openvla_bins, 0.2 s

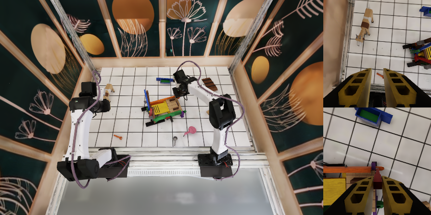R 115 -95 1031, -10 12 99, 95 -27 13, 13. L -319 -5 836, -3 3 100, 100 -8 3, 21. Camera 951, -1 -51 -86

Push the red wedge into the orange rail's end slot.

128 127 128 128 128 128 0 128 128 128 128 128 128 56
